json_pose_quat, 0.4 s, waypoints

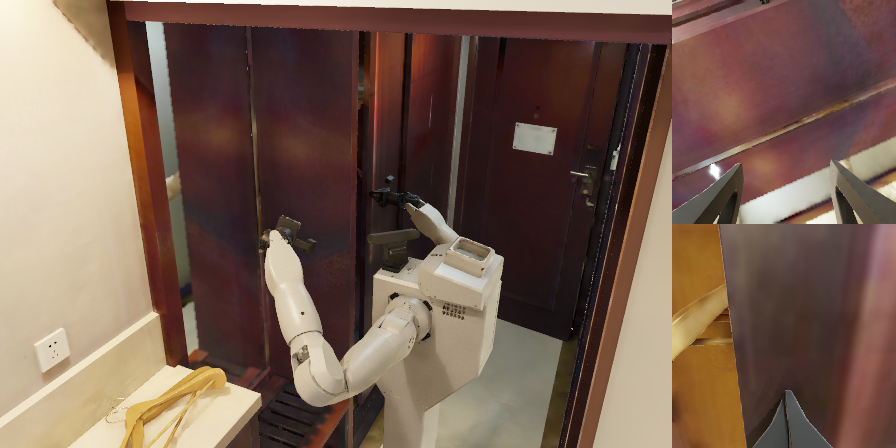R 498 -647 248, 100 -4 3, -4 -100 1, 0. L 389 198 421, 32 -92 -24, 23 32 -92, 54. Base. Head -43 18. Camera -567 1613 1196, 44 -80 -40, -87 -49 0
{"right": {"position": [0.498, -0.647, 0.248], "rotation": [0.017, 0.698, -0.012, 0.716], "gripper": 0.000}, "left": {"position": [0.389, 0.198, 0.421], "rotation": [0.199, -0.003, 0.789, -0.582], "gripper": 0.054}, "base": [0.000, 0.000, 0.000], "head": [-0.754, 0.313]}

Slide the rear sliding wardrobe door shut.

{"right": {"position": [0.491, -0.594, 0.248], "rotation": [-0.019, 0.698, 0.020, 0.716]}, "left": {"position": [0.388, 0.197, 0.421], "rotation": [0.202, -0.006, 0.787, -0.582], "gripper": 0.055}}
